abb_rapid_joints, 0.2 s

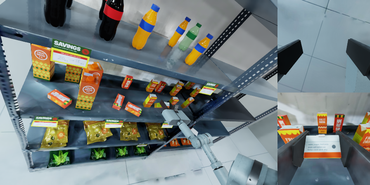R joints 96 -52 -56 -108 26 16 23, 562 -721 100, 92 -32 -23, -33 -94 -1, 48. L joints -88 -89 102 -101 14 47 -17, 317 418 -360, 24 3 -97, 0 -100 -3, 88. Base. Head -42 52. Camera 333 -26 614, 42 -66 -62, -52 -74 43
T_ROB_R: MoveAbsJ [95.6,-52.3,-56.3,-108.0,25.6,15.6,23.1], vmax, fine, tool0;
T_ROB_R: g_MoveTo 48.4;
T_ROB_L: MoveAbsJ [-88.1,-88.8,101.7,-101.1,14.5,46.7,-17.2], vmax, fine, tool0;
T_ROB_L: g_MoveTo 88.0;
Set_base [0.0,0.0,0.0];
Set_head [-42.3,52.0];

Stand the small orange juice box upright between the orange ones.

T_ROB_R: MoveAbsJ [96.8,-39.1,-55.3,-109.7,35.2,34.4,26.3], vmax, fine, tool0;
T_ROB_R: g_MoveTo 43.0;
T_ROB_L: g_MoveTo 86.8;
